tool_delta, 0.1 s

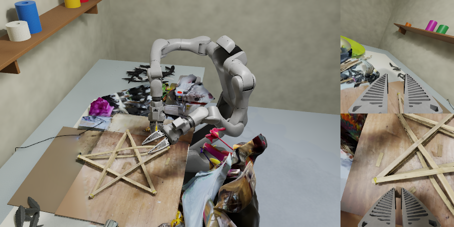R -84 1171 1441, -1 95 -32, -100 0 2, 14. L -109 956 1106, -80 17 -57, -58 -41 70, 43. Camera 1247, 0 56 83, 100 0 0

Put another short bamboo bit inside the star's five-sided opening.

R513511499498503505499 L500500500500500500501
